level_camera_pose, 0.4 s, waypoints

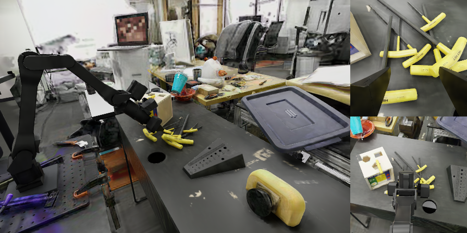R -108 395 737, 57 74 35, 56 -4 -83, 65. Camera 464, -3 43 90, 100 8 0
R473599434557574535556496417065

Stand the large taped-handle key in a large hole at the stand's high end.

R460599442558571541558499419066
